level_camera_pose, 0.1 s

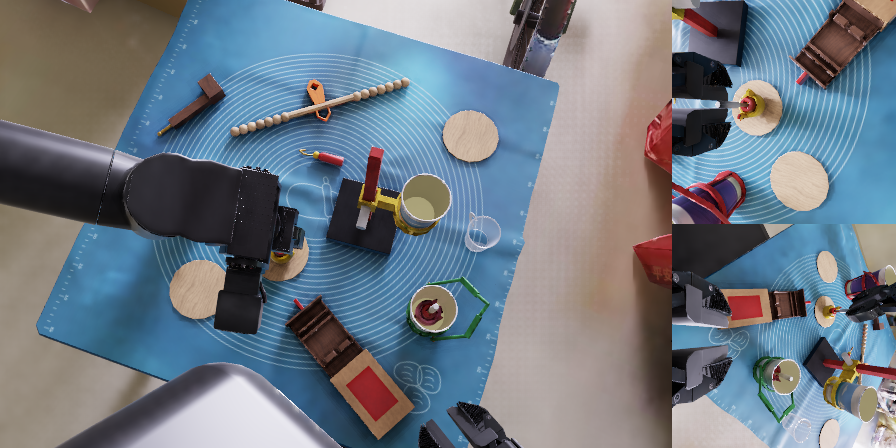R 138 812 -29, -33 75 58, 87 0 50, 21. L -85 849 224, 3 99 17, -99 0 16, 9. Camera 941, 0 96 28, 100 0 0
R535703243467575558587500550021 L479712306503599517401500516009

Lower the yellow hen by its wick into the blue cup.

R535703243467575558587500550022 L480704306503598517401500516000
